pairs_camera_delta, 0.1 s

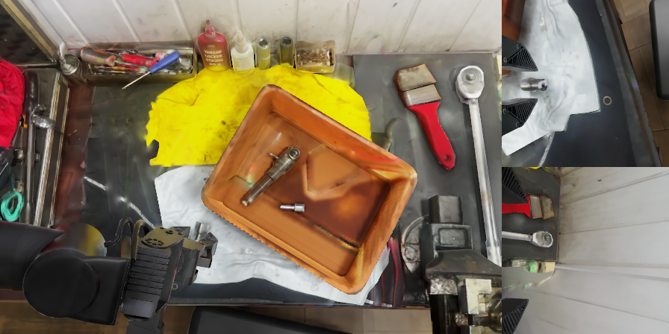R 457 -58 672, -1 -64 77, 100 -6 -4, 103. L -95 124 831, 15 -7 99, -95 -27 12, 33. Camera 866, -4 -28 -96

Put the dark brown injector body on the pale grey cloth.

L: position x=+11 y=-26 z=-41 rotation rx=+0.9 ry=+0.7 rz=-0.2 grip=+6
